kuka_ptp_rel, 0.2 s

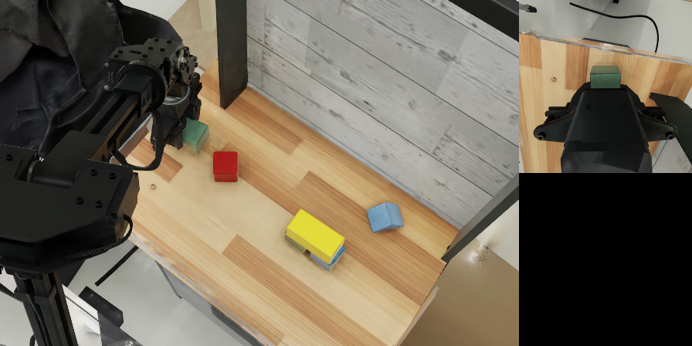R joints 24 23 15 2 52 -74, 308 140 40, -1 0 -100, 99 13 -1, 29. Camera 86 -132 764, 29 21 -93, 58 -82 0

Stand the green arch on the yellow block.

PTP_REL {A1 -1.81, A2 -8.17, A3 5.26, A4 0.09, A5 2.71, A6 -0.40}
GRIP(0.0)
